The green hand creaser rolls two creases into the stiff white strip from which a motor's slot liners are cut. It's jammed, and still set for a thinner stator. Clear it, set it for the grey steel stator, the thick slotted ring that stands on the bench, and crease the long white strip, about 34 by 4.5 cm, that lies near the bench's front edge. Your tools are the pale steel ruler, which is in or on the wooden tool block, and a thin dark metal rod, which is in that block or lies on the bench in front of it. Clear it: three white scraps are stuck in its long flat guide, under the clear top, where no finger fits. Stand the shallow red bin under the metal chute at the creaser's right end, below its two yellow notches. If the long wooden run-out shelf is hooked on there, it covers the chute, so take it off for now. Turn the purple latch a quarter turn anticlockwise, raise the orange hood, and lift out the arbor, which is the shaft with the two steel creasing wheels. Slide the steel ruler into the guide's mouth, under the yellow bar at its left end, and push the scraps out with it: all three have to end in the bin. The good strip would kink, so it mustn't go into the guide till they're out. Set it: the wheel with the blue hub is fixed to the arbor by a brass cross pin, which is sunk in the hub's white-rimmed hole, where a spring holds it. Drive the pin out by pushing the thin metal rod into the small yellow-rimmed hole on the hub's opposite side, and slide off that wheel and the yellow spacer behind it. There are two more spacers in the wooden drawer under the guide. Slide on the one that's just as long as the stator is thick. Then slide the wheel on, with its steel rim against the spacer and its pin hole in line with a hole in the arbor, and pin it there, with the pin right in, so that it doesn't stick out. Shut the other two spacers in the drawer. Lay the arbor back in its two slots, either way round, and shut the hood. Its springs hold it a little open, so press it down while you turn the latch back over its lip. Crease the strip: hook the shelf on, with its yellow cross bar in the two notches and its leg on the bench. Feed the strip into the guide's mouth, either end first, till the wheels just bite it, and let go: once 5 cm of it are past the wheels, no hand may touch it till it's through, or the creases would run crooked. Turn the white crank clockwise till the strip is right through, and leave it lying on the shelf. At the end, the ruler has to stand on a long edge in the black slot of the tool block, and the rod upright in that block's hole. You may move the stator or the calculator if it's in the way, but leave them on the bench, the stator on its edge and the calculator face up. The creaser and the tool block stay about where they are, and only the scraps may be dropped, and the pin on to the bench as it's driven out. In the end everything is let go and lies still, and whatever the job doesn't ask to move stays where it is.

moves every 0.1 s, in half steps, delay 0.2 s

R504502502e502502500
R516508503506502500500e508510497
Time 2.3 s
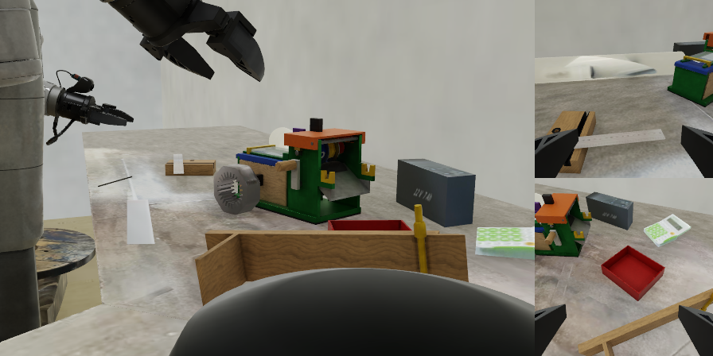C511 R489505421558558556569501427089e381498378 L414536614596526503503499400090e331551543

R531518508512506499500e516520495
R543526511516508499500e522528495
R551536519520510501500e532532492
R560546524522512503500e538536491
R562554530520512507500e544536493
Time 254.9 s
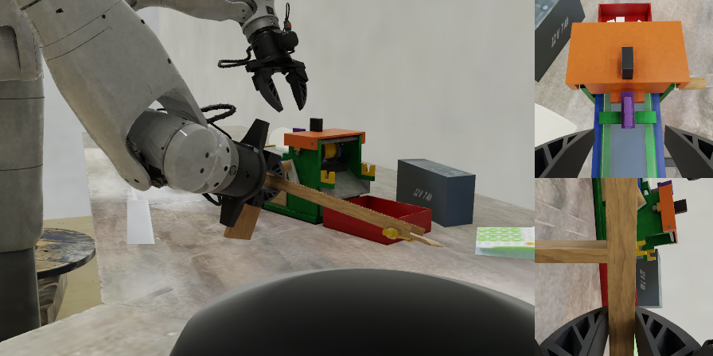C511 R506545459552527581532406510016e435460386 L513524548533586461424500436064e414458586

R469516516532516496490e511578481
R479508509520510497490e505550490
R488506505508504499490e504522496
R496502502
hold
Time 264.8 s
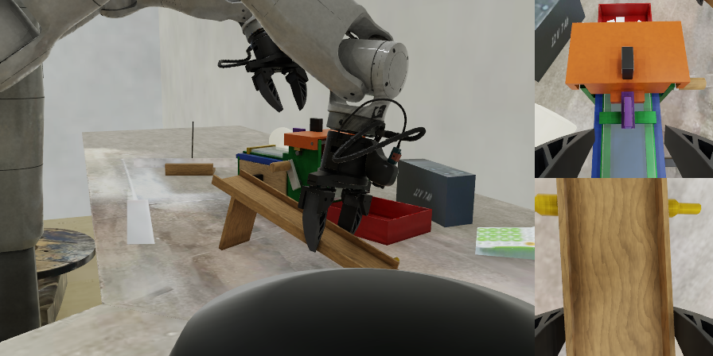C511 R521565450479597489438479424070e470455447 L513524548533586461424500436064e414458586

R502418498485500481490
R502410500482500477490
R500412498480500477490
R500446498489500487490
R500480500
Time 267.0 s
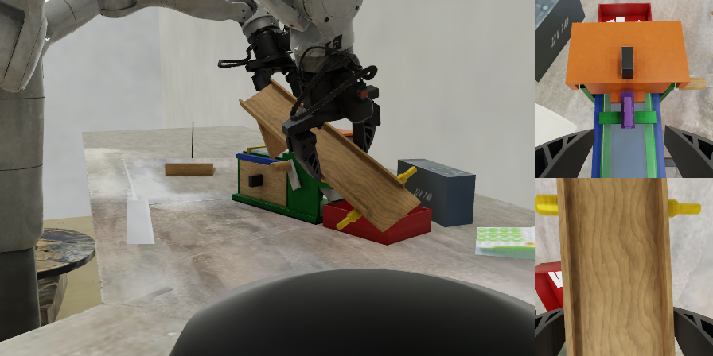C511 R526537456519589541414535462070e448437420 L513524548533586461424500436064e414458586

R507488512536520492490
R505488510534520492490
R505488512534522494490
R505488512532524496490
R505488512532524496490
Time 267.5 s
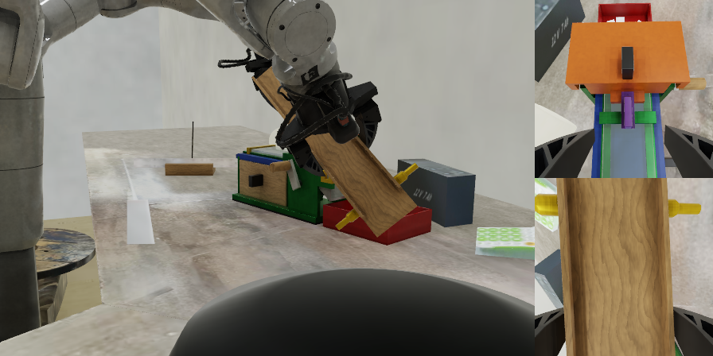C511 R528534459535571560414550491070e443440408 L513524548533586461424500436064e414458586

R507488512532524496490
R505488512532524496490
R505488512530526498490
R505488512530526500490
R507488512528526500490
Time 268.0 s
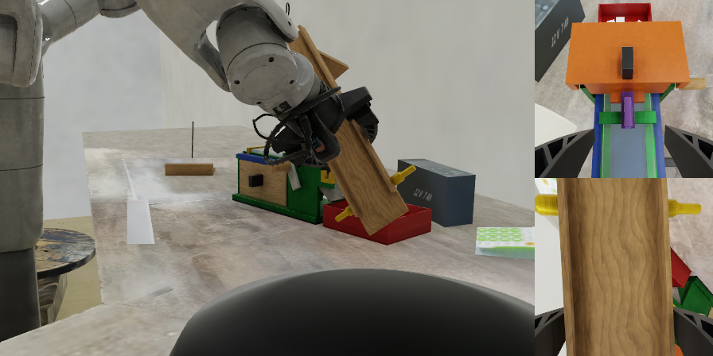C511 R531530461553551568418551525070e440445400 L513524548533586461424500436064e414458586

R505488512528528502490
R505488512528528502490
R505488514526528504490
R505488514526528506490
R505484518526528506490
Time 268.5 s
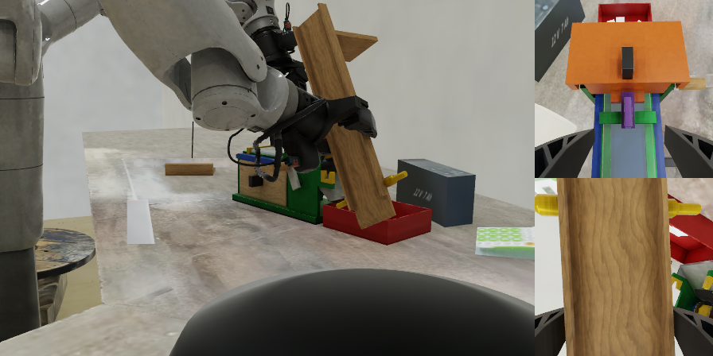C511 R533528463570535562429540557070e439449395 L513524548533586461424500436064e414458586

R505484516525528508490
R503484518525528508490
R505484516523528509490
R503486518523528513490
R505484518523528514490
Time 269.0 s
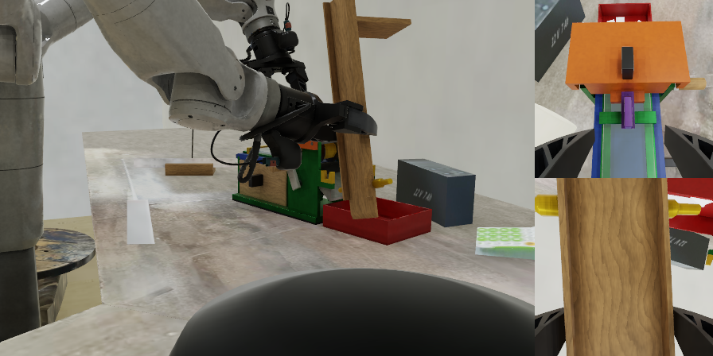C511 R535525465583528547446520582070e440454391 L513524548533586461424500436064e414458586

R503484520523526514490
R505484518521526513490
R505486518521526513490
R505484518521526515490
R505484518521528515490
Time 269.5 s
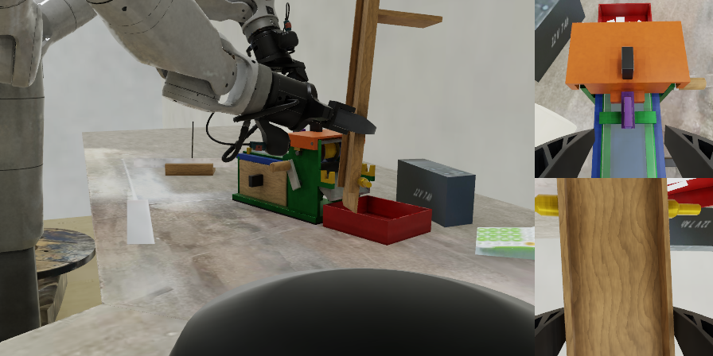C511 R537522467590533529470497595070e444461390 L513524548533586461424500436064e414458586

R507480516521528515490
R507482518521526515490
R509480517521526513490
R509482515519528513490
R509482515519528513490
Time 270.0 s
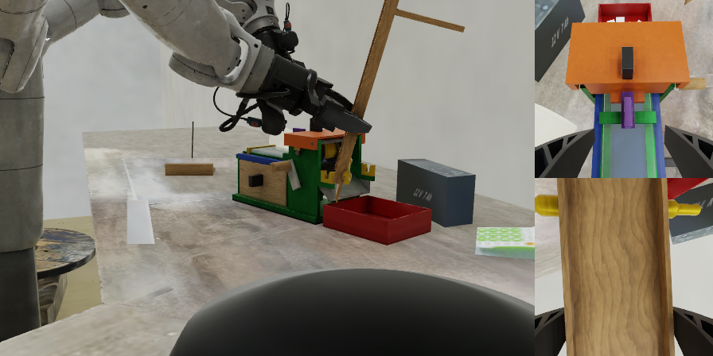C511 R538520469589543512499475597070e451462395 L513524548533586461424500436064e414458586

R509482517519528513490
R509482515521528515490
R507484512513514507490
R505488508
R500498504
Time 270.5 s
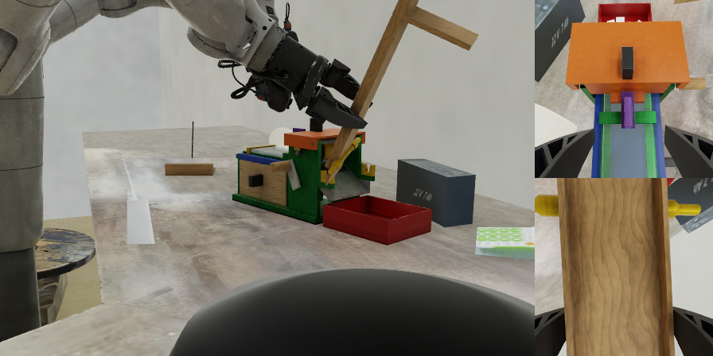C511 R539518471584554498527461588070e458458404 L513524548533586461424500436064e414458586

R500498504
R500496504
R500496504
R500496504
R500496504
R500496502
R500496502
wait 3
R504498502e502500504
R514502499500504504490e507500510
R528510496501508512490e515500519
R540514497503512518490e522502529
R546514503505514520490e526504536
R547518511508514524490e531506542
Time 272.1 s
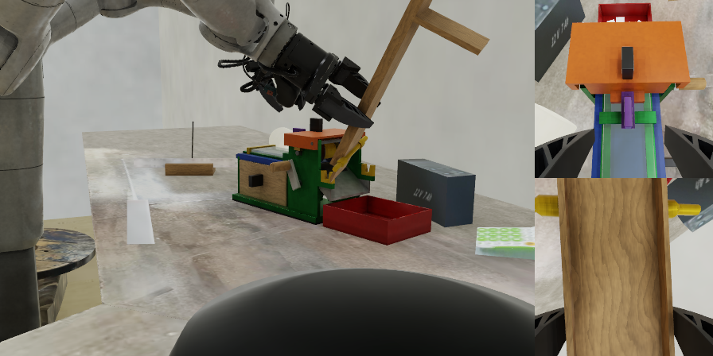C511 R543519471581559495533462586070e460458407 L513524548533586461424500436064e414458586

R545522519512514527490e533510546
R542522527516514527490e533514548
R537522538520510527490e533518548
R531522546522508529490e531522546
R527520548522508527490e529524546
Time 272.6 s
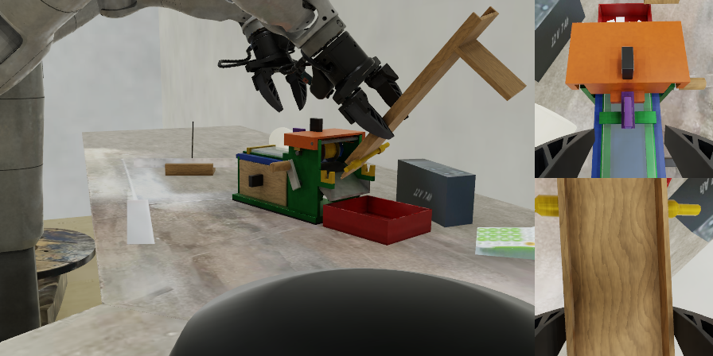C511 R553524476564577494551463578070e467460417 L513524548533586461424500436064e414458586

R519518549522506523490e525524540
R513516545521504519490e520522533
R510512535517502515490e514516525
R507508522511502509490e509510517
R503504508e505504508
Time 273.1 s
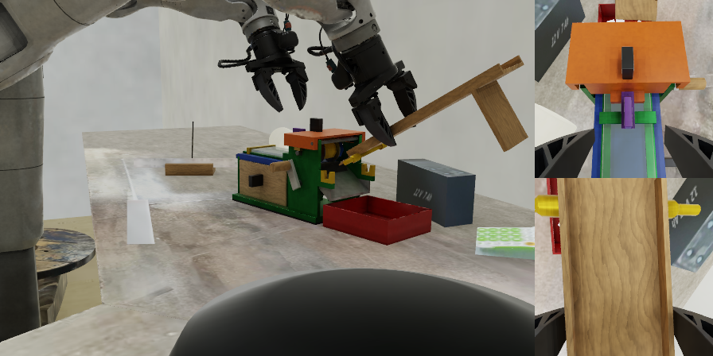C511 R558529487546588508562462568070e473465426 L513524548533586461424500436064e414458586

hold
hold
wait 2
R500504502500500502490e502502506
R500512504501502510490e507508518
R501522508501504518490e512516533
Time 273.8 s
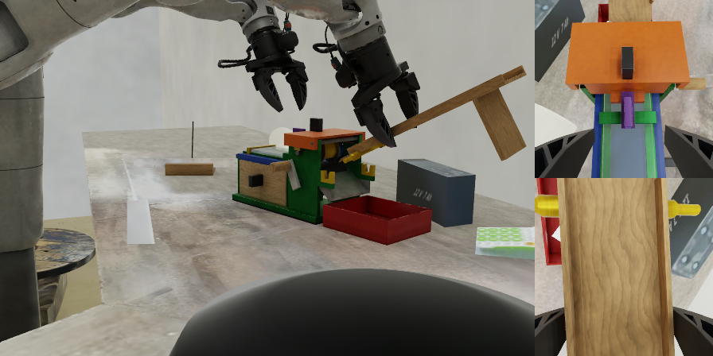C511 R558529489544589510564461566070e474467429 L513524548533586461424500436064e414458586

R503528516506504524490e517524547
R499532520508504528490e518530555
R495534522510506529490e516536557
R492534525510504527490e514538557
R491532523510502523490e509536551
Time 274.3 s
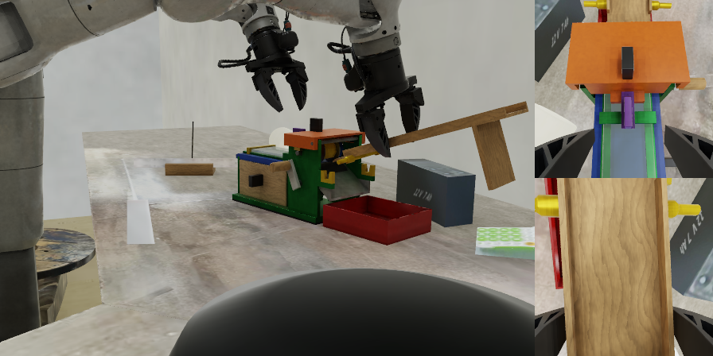C511 R557536492525596513572472563070e477472437 L513524548533586461424500436064e414458586

R491526519509502517490e507530540
R495516510505502510490e504518524
R498506506e501508512
hold
hold
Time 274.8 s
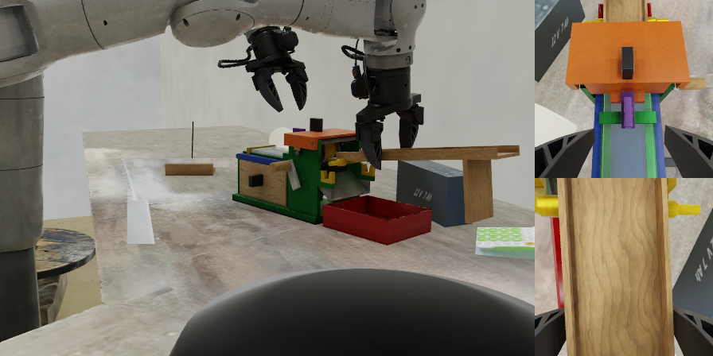C511 R555542497510598519577480560070e479478447 L513524548533586461424500436064e414458586

hold
hold
R498502500502500502490
R496504502
R496504502
R496504502502502502490
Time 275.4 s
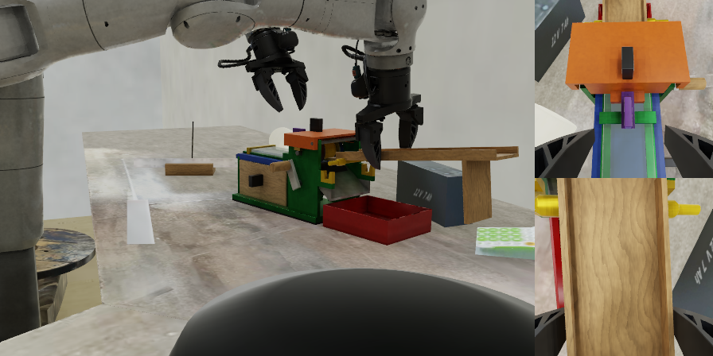C511 R555542497509598520577480560070e480479448 L513524548533586461424500436064e414458586

R496504502
R496504500
R494504502502502502490
R496504502
R496504502e498488496
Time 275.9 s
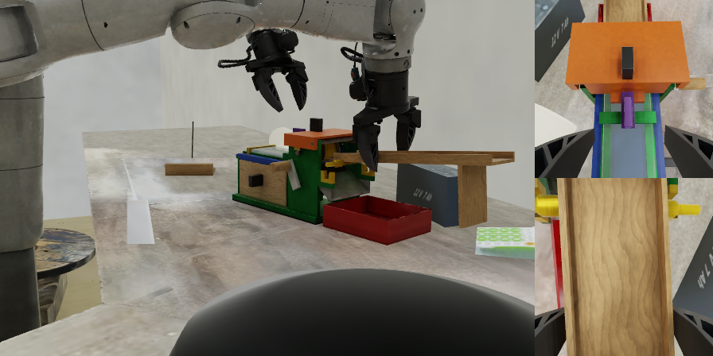C511 R554543498508597521578480559070e480479447 L513524548533586461424500436064e414458586

R496504502502502500490e498488496
R498502496500500500490
R496502500
R498504500502502502490
R496506502
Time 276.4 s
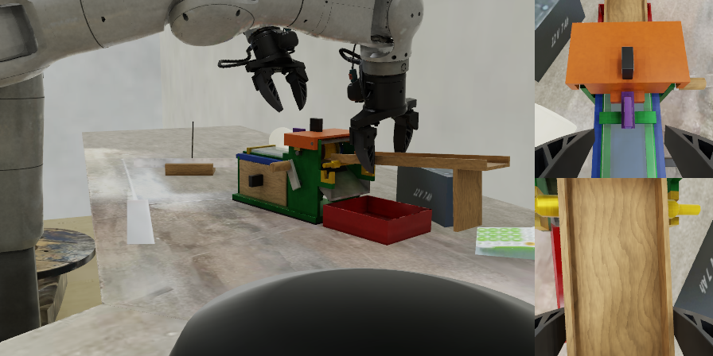C511 R553544499508597523579480559070e479478446 L513524548533586461424500436064e414458586

R496506500
hold
R500502500502502502490
R502502500504502502490
R500506500
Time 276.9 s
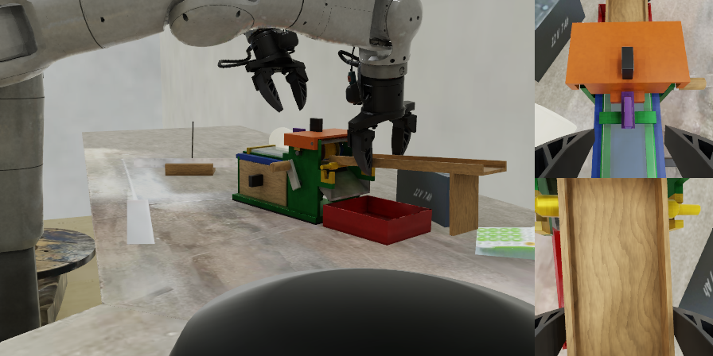C511 R552545499507597523579480558070e479478445 L513524548533586461424500436064e414458586

R500506498504500502490e498494502
R500508498504500504490e498496504
R504506494
R500506498502502502490
R498508500504502504490
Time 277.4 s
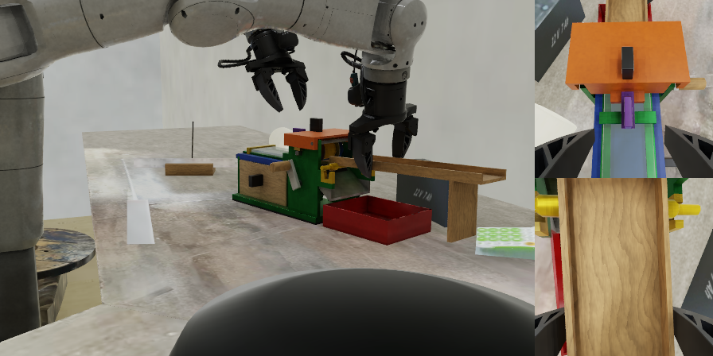C511 R552547499505596527580480557070e479478445 L513524548533586461424500436064e414458586

R500506498
R502506498504500502490
R500506500
R500506498504502504490
R500504500
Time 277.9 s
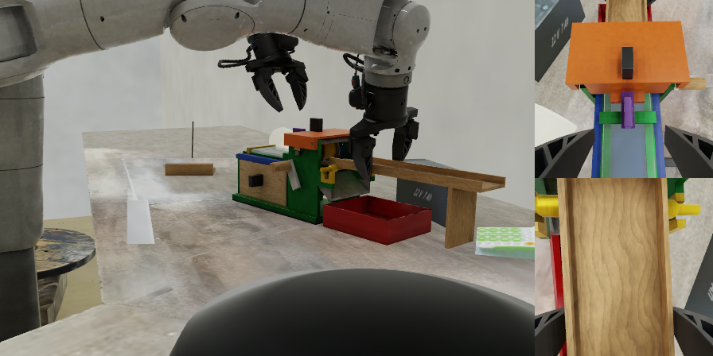C511 R552548499504596529580480556070e480479445 L513524548533586461424500436064e414458586

hold
hold
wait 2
R500510502498496498490
R502518504498494498490
R502518502
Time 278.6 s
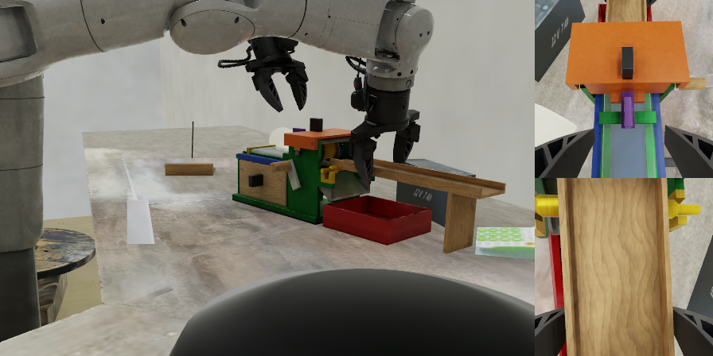C511 R552549499503595530581480556070e480481446 L513524548533586461424500436064e414458586

R502508498498500500520
R502504498498500500520
R500504498498500500515
R500504498
R500502496
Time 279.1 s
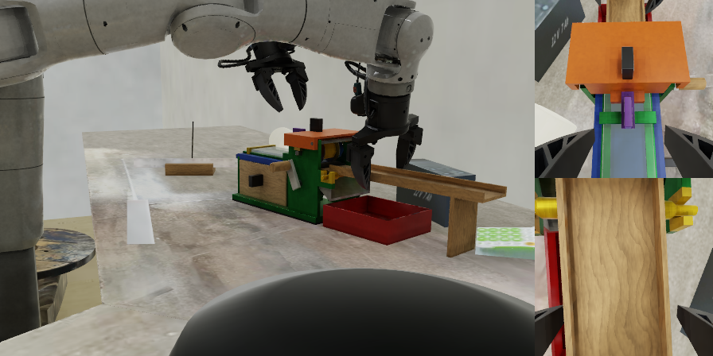C511 R553551500502595530579480557088e480482447 L513524548533586461424500436064e414458586

R500502496
R500502496
R501464484
R500424472
R503440480
R502482494
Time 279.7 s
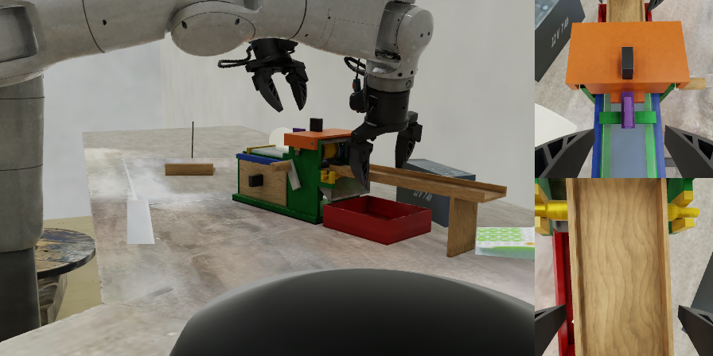C511 R552547498502596529579481558089e480481447 L513524548533586461424500436064e414458586

R498504498
hold
hold
L492506497502500502500e500496498
L473524484507500508500e496490498
L444546472511502513500e490484497
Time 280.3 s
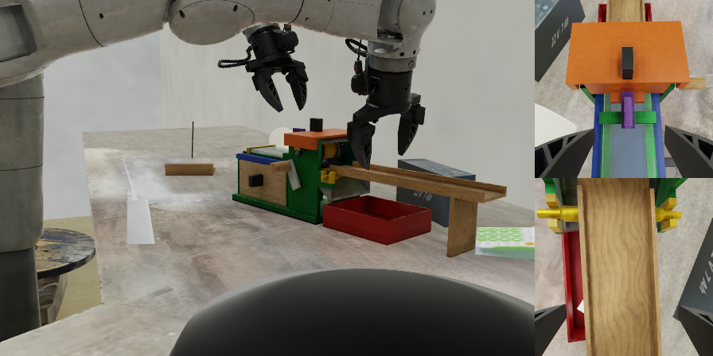C511 R552542497502596529579480558089e479477445 L513524547533586462424500436064e414457586

L415566464513504517500e486476495
L392578469518504523500e482472493
L374582480522504527500e480470493
L369576489522504525500e480472493
L372566499520504523500e480474495
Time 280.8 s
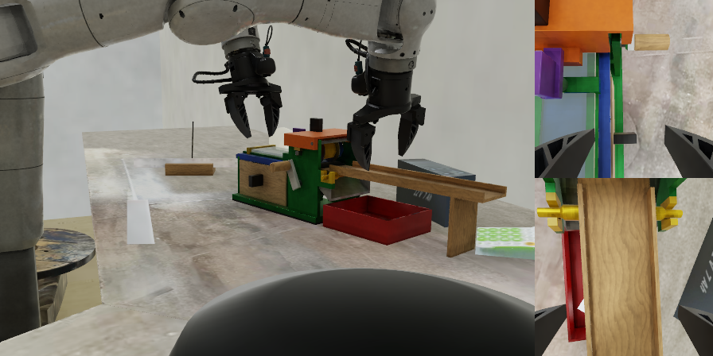C511 R552542496502596529579480558089e479477445 L494539541519594472423496436064e411453585

L394550505517504519500e482480495
L432528507511502511500e488486497
L472510504504502504500e494494498
L494502504
hold
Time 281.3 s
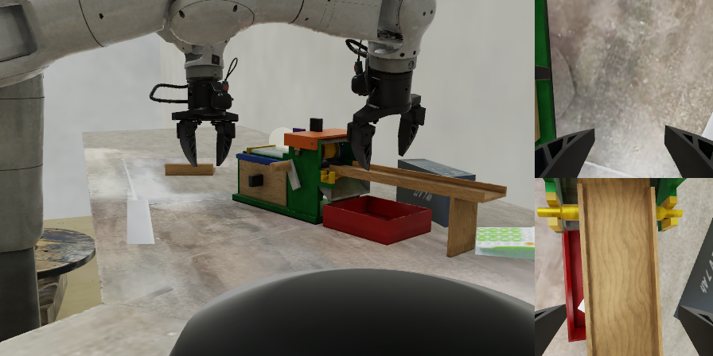C511 R552542496502596529579480557089e479477445 L469552540503599485422493438064e407448584

hold
hold
L486510495504504502500e504498494
L449538481516518503500e515492481
L402568470526534506500e526488464
L364580471533548510500e533486454
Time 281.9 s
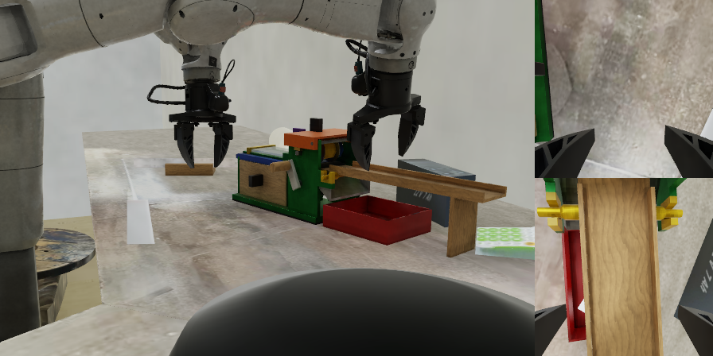C511 R552542496502596529579480557089e479477445 L467554540503599488420495440064e408447583

L355572486533550510500e533488450
L369554497527544508500e527490456
L412530502518530507500e518494469
L464510502508514503500e509498485
L494502500
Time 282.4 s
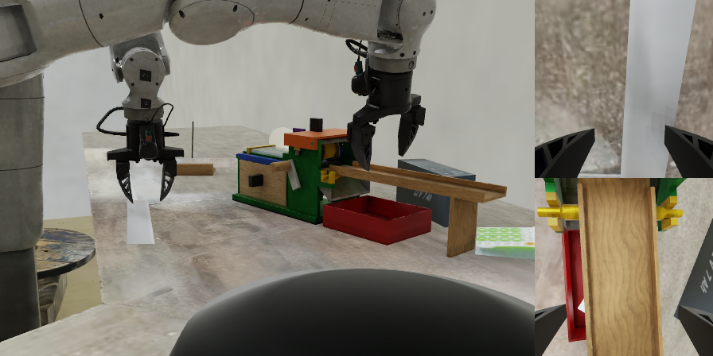C511 R552542496502596529579480557089e479477445 L437570536497599513404501472064e414445573

hold
hold
hold
L498504498500500500494
L498506498500500500494
L498508500e504480464
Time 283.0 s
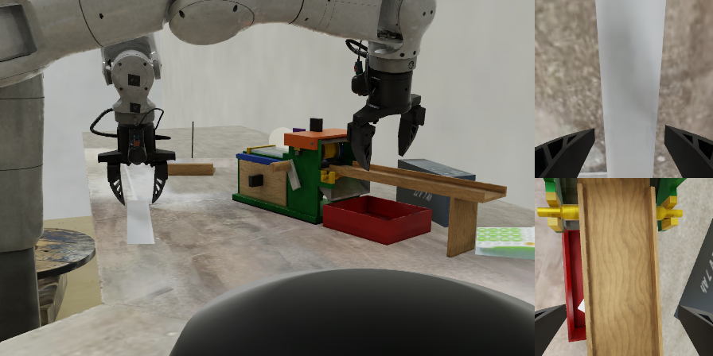C511 R552542496502596529579480557089e479477445 L435571537497599515403501476063e415444571

L500508500e503474456
L503504508
L502506504
L502508502
L502506500e502488474
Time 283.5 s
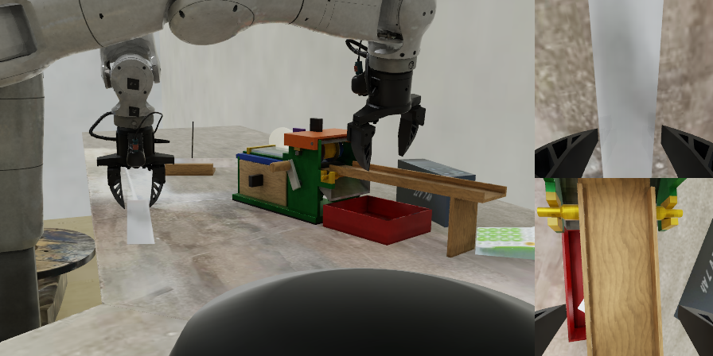C511 R552542496502596529579480557089e479477445 L434573536497599515403501476059e416442566

L502504500e500486470
L504502506
L502504504
L502504502
L502504500
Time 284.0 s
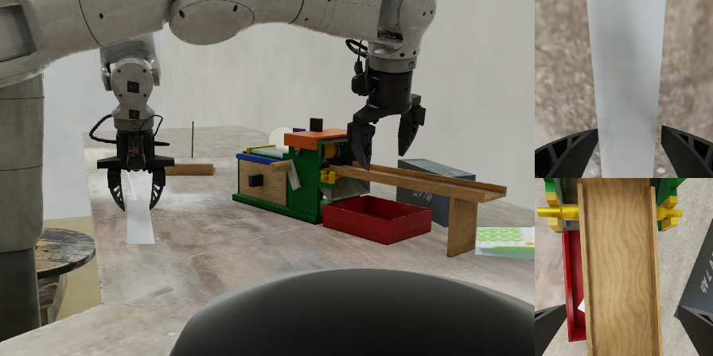C511 R552542496502596529579480557089e479477445 L434574536497599515403501476059e417441562

L502504500e503496486
L502504500e501496484
L500500500
hold
L500498500
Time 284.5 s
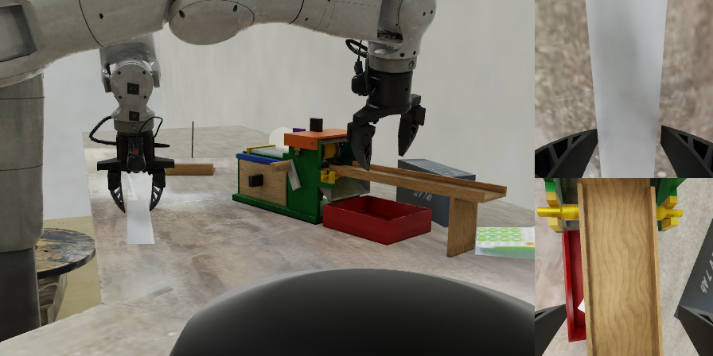C511 R552542496502596529579480557089e479477445 L434575536497599515403501476058e417441560

hold
L502500502
L502504504
L502504502500500500495
L502502502498500500495
L500502500498500500490
L498502500500498500490
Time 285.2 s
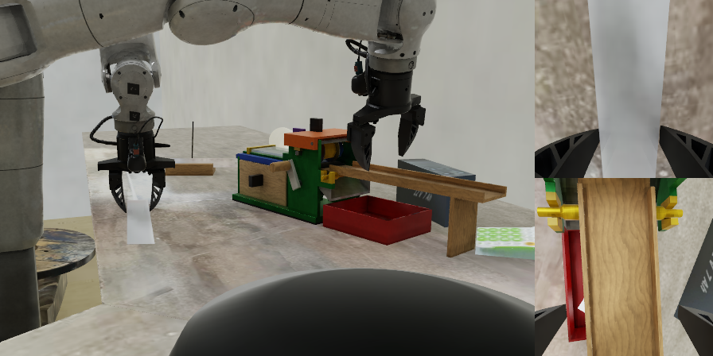C511 R552542496502596529579480557089e479477445 L435575536497599515403501476055e417440560

L498502500500498502490
L498500500500500500490
L500498500500500500490
L500498500500500500490
L502500500500500500495
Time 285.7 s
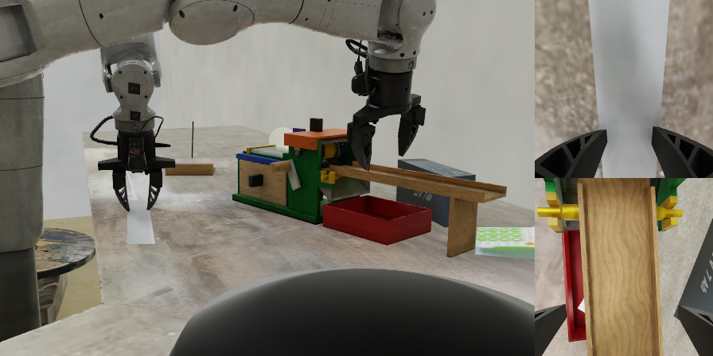C511 R552542496502596529579480557089e479477445 L434575536497599515403500476044e417440561

L502500500500500500495
L502476500500500500495
L502452500500500500505
L508422501
L508406501
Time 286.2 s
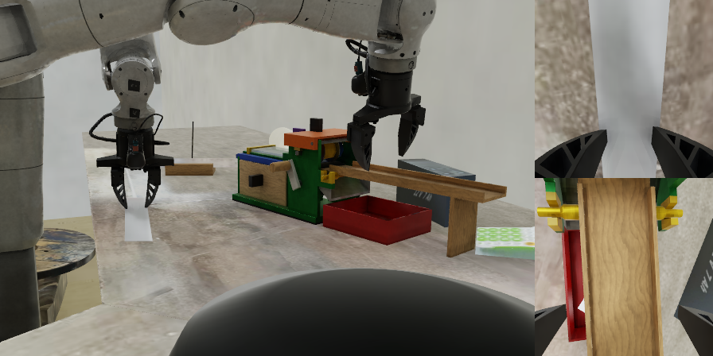C511 R552542496502596529579480557089e479477445 L434572536495599514403499476044e415439561

L512438499e441460488
L510478499e477482484
L502496504
hold
hold
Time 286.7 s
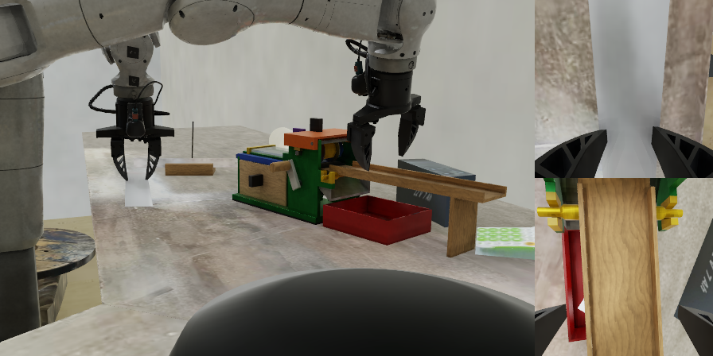C511 R552542496502596529579480557089e479477445 L434559536497599514403500476044e403430561

hold
L511498507500496498500e498500502
L534490522496488496500e493500513
L565480548491476493500e484502527
L590470582489466489500e477504542
L594462618487460489500e469508550
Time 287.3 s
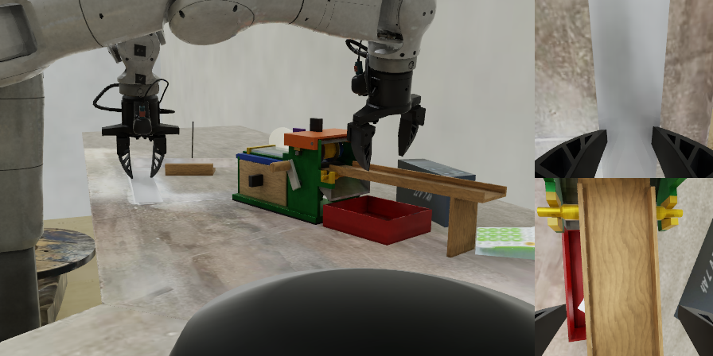C511 R552542496502596529579480557089e479477445 L439558540497599512404501471044e401431563

L583458655487456489500e464512557
L558458685491456491500e462514557
L523464699494458494500e462518555
L491470693496460498500e463518551
L467478671498466502500e467518542
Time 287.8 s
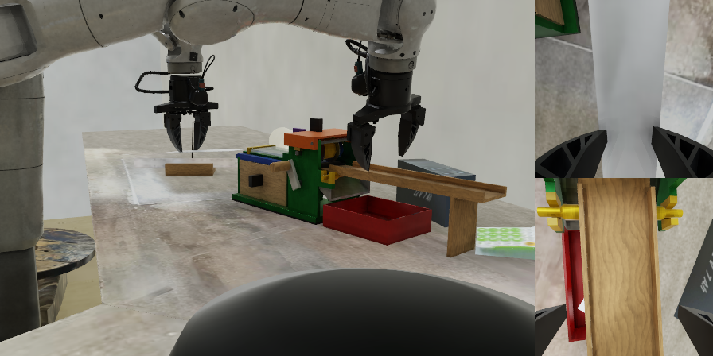C511 R552542496502596529579480557089e479477445 L456548575502600503420503440044e394433575

L461486631500474502500e474516532
L471494578500484500500e483510519
L488498531500494500500e493504509
L499498508
hold
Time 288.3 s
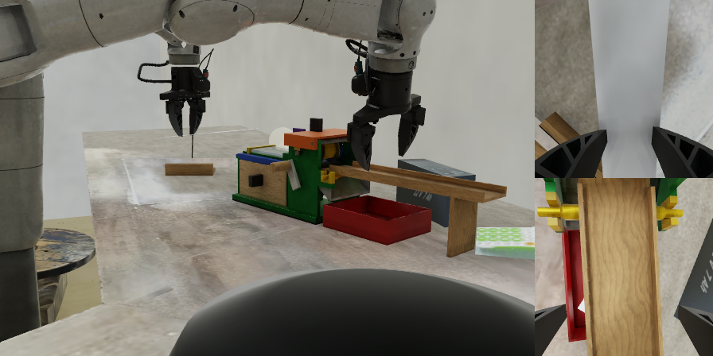C511 R552542496502596529579480557089e479477445 L450545608500600502435501424044e387436583

hold
hold
L508508526504508506500e528506494
L519520571515526517500e581516481
L517524581520532523500e595522476
L507518544513516515500e555516486
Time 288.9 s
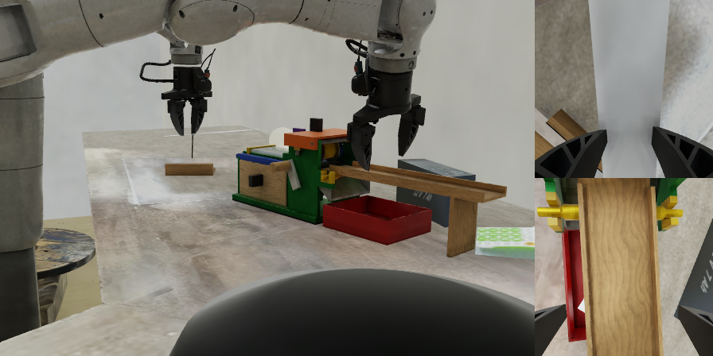C511 R552542496502596529579480557089e479477445 L451545612498600504431502428044e390437582

L501508510504504504500
hold
hold
hold
hold
